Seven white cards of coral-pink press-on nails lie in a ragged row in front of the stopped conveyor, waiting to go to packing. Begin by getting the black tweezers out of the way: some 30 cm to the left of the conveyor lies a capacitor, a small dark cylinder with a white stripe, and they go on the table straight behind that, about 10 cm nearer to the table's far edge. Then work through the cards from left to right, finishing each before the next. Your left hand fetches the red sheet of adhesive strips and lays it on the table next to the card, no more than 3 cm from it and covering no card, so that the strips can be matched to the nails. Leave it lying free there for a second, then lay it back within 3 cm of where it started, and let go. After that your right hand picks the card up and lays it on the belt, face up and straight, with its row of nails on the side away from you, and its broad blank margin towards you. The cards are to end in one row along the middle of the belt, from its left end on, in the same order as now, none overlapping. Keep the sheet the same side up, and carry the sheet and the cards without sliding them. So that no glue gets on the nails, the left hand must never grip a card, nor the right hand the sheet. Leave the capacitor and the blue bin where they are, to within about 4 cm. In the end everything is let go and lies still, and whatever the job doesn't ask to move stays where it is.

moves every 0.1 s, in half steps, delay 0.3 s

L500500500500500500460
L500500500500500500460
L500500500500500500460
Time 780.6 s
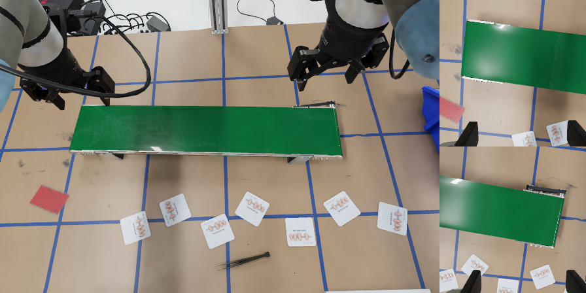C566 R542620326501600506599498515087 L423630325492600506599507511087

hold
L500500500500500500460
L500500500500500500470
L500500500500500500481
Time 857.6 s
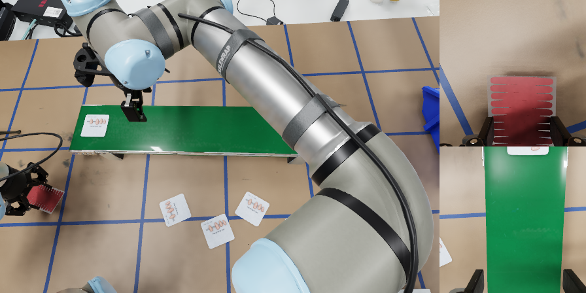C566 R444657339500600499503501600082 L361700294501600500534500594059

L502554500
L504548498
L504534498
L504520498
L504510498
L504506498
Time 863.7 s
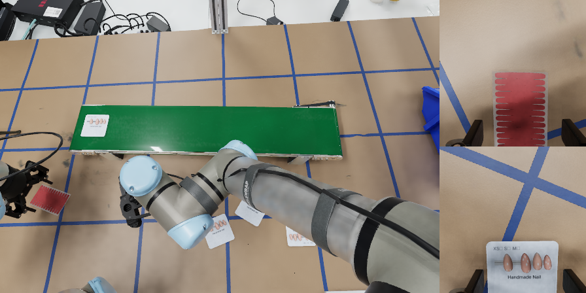C566 R457707285500600500461500592082 L362699293500600500534500594079

hold
hold
hold
hold
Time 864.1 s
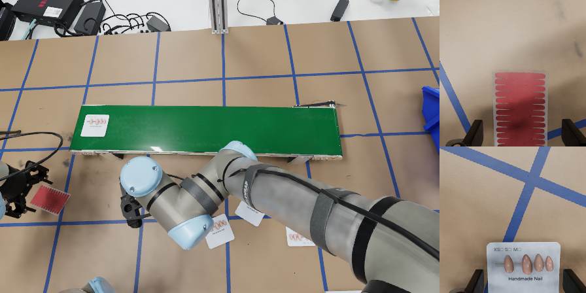C566 R457708285500600500461500592082 L362699293500600500534500594079

R500498500500500500480
R500500500500500500480
R500500500500500500480
hold
R500500500500500500491
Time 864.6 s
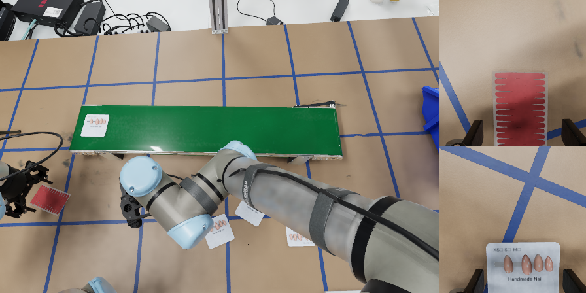C566 R457708285500600500461500592082 L362699293500600500534500594079

R500500500500500500491
R500488500500500500491
R500476500
R500464500
R500454500
R500450500
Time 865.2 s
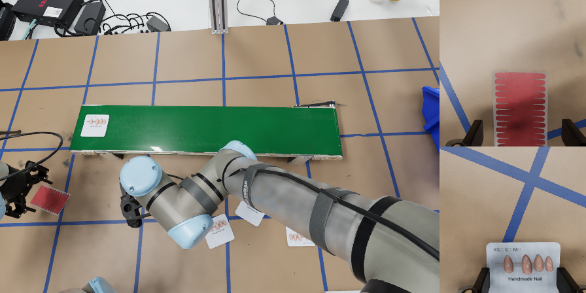C566 R457708285500600500461500592072 L362699293500600500534500594079

R500462500500532500490
R500472500500566500490
R500484500500598500490
R500490500500618500490
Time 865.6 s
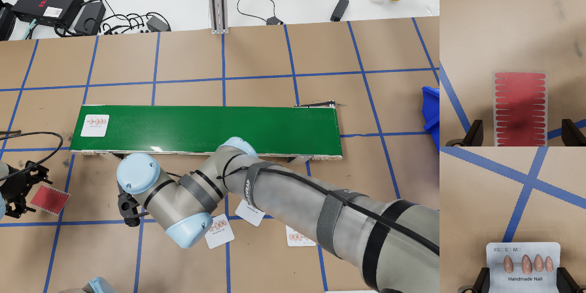C566 R457703285500600500461500592072 L362699293500600500534500594079

R500494500500628500490
R500496500500634500490
R500498500500602500490
R500498500500570500490
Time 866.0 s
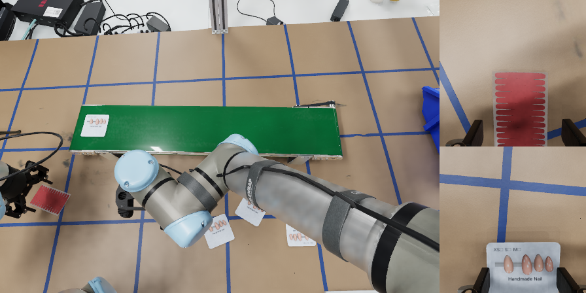C566 R457701284500600500495500600072 L362699293500600500534500594079

R500500500500540500490
R500500500500520500490
R500500500500510500490
R496496504500506500490
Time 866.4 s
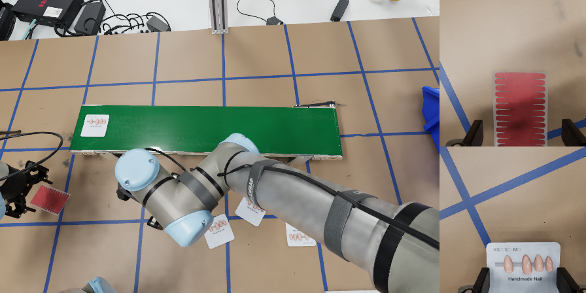C566 R457701284500600500541500591072 L362699293500600500534500594079

R484490520500512500490
R466476542500522500490
R444462570500536500490
R426450594500550500490
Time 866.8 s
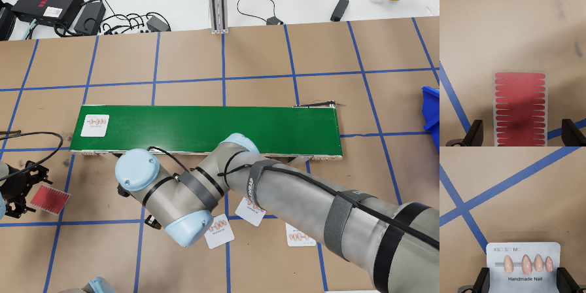C566 R457701284500600500546500589072 L362699293500600500534500594079

R412434616500564500490
R402422632500576500490
R400412642500584500490
R402404644500590500490
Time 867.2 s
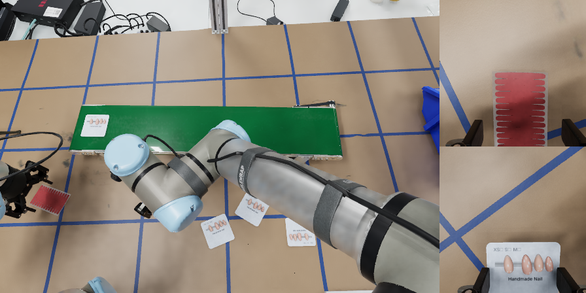C566 R451696292500600500559500580072 L362699293500600500534500594079

R408400642500592500490
R418400632500592500490
R430404620500588500490
R444412606500582500490
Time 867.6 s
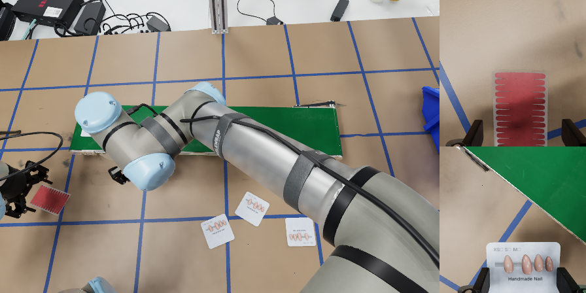C566 R439686308500600500584500554072 L362699293500600500534500594079

R456422588500572500490
R468436570500558500490
R478454550498542500490
R488472532498526500490
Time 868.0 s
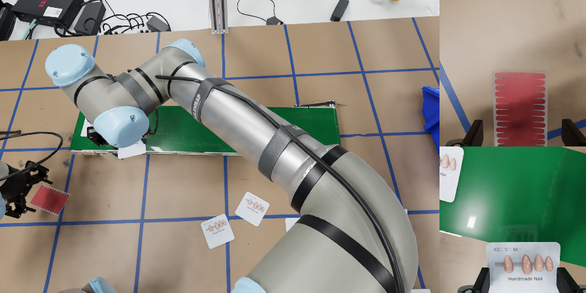C566 R429673325500600500599500514072 L362699293500600500534500594079

R494484518498512500490
R496494508
R498498504
hold
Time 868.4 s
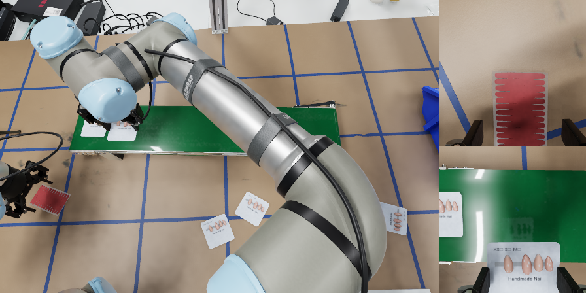C566 R427668330500600500600500497072 L362699293500600500534500594079

hold
hold
R488528518
R464588552
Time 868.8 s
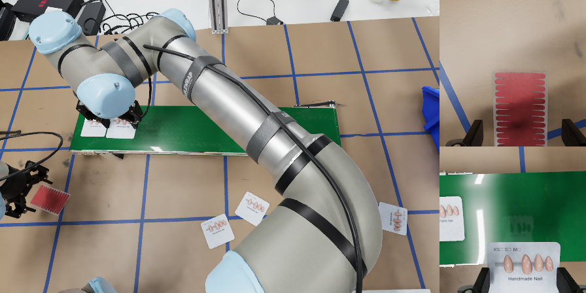C566 R427667331500600499600500494072 L362699293500600500534500594079

R444650584
R442666588
R456636570
R472592544
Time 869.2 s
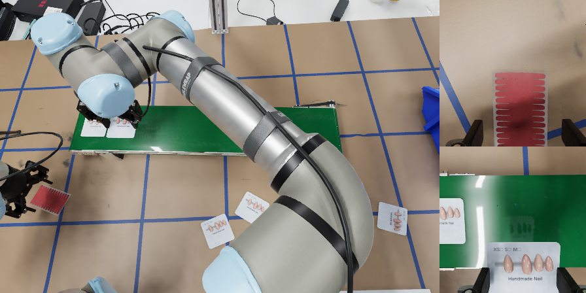C566 R425671333500600499600500496072 L362699293500600500534500594079

R486552524
R492524512
R496510506
R498504502
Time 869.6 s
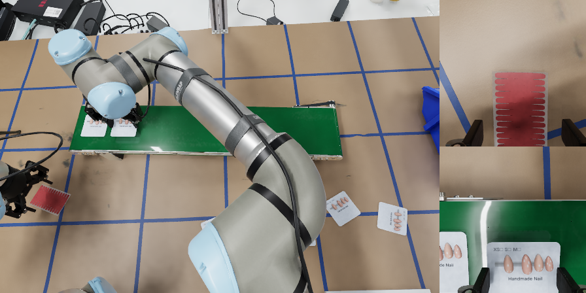C566 R419687342500600499600500496072 L362699293500600500534500594079

hold
hold
R502496498
R502496498
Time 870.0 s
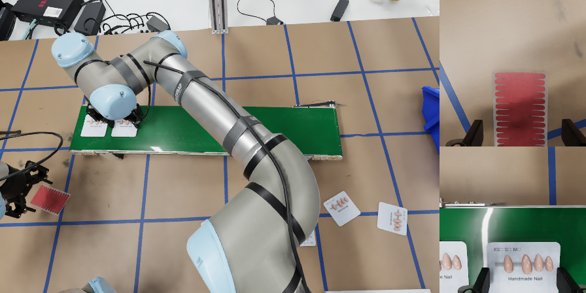C566 R419690343500600499600500496072 L362699293500600500534500594079

R502494498
R502494498
R500494500
hold
hold
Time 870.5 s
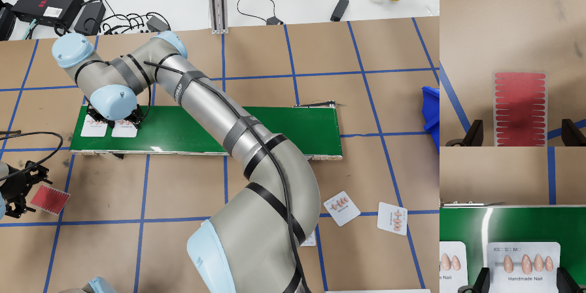C566 R419690343500600499600500496072 L362699293500600500534500594079

hold
R500500500502500500514
R500502500502500500511
R500490500500500500511
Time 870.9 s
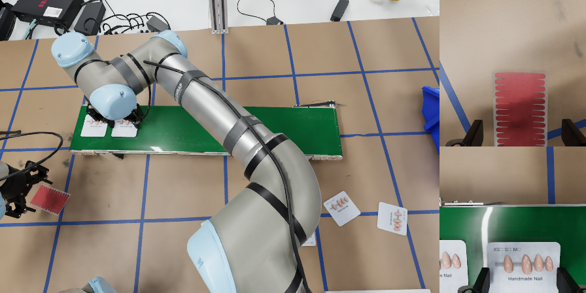C566 R419689343500600499600500496072 L362699293500600500534500594079

R500478500500500500511
R500466498500500500506
R498456498
R500452498
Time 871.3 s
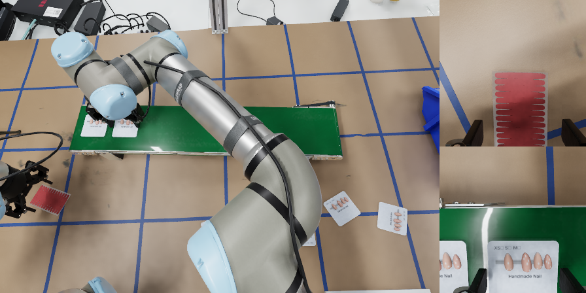C566 R419689343500600500600500496080 L362699293500600500534500594079

R498462498
R500474500
R500484500
R500492500
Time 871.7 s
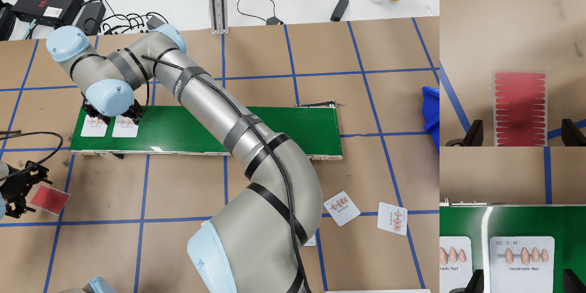C566 R419684343500600500600500496083 L362699293500600500534500594079

R500494500
hold
hold
hold
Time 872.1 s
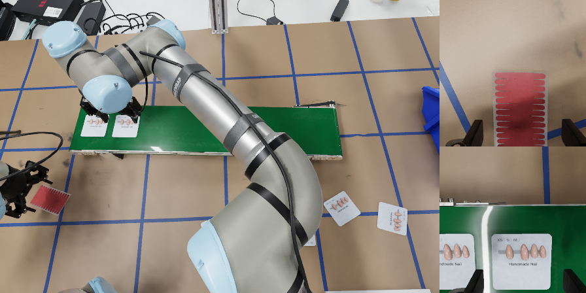C566 R419682343500600500600500496083 L362699293500600500534500594079

hold
hold
hold
R512500506
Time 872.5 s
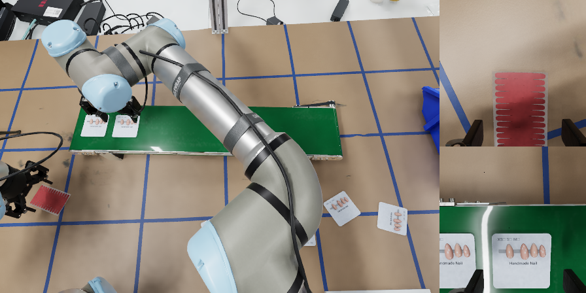C566 R419682343500600500600500496083 L362699293500600500534500594079

R546490524500502500500
R592482542500504500500
R632472556
R652470555500506500500
R636474546
R600482530
R562490516
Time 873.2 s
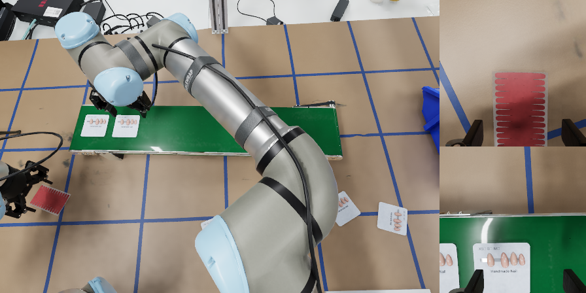C566 R430679348500600500600500495083 L362699293500600500534500594079

R534496508
R516498504
R508500502
hold
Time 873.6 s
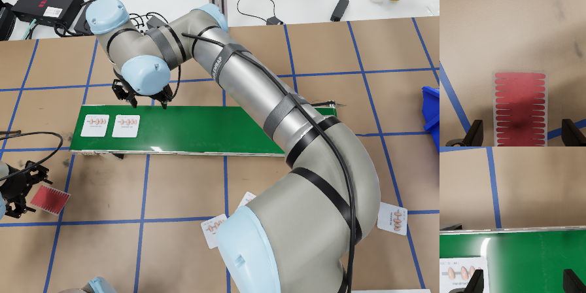C566 R442677352500600500600500493083 L362699293500600500534500594079

hold
hold
hold
hold
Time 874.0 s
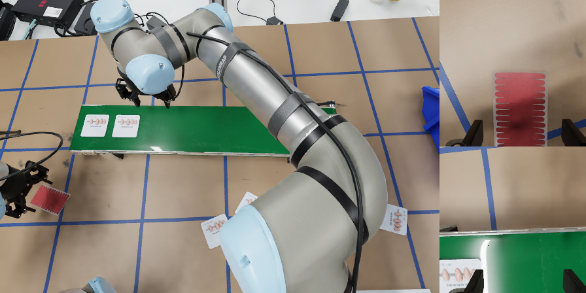C566 R443677352500600500600500493083 L362699293500600500534500594079

L498518500
L498550500
L500566498
L500558498
L502542498
L502524498
L502514498
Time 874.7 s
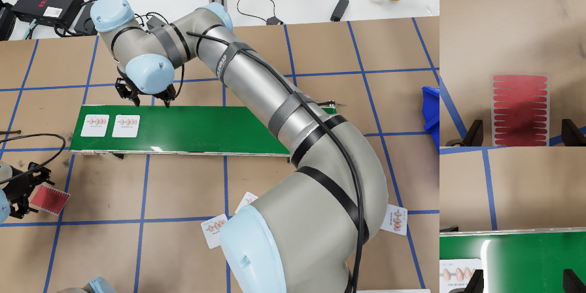C566 R443677352500600500600500493083 L362704294500600500534500594079

L500508498
L500504498
hold
hold
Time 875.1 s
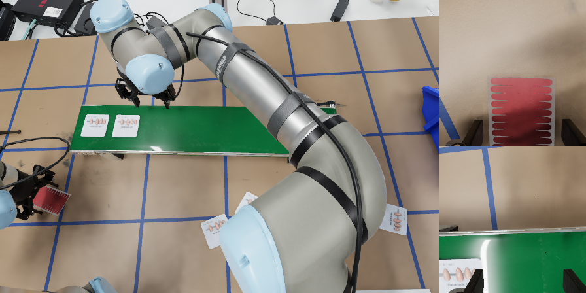C566 R442677352500600500600500493083 L362707293500600500534500594079

hold
hold
L500500500500500500471
L500500500500500500471
L500500500500500500471
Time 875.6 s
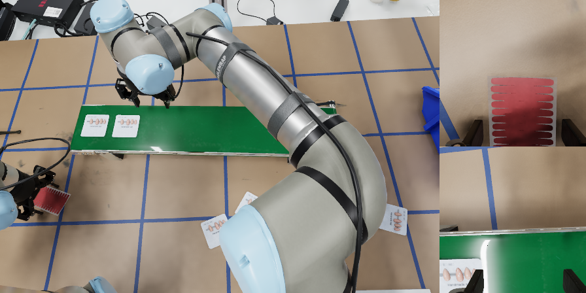C566 R442677352500600500600500493083 L362707293500600500534500594079

hold
L500500500500500500486
L500500500500500500491
L500500500500500500491
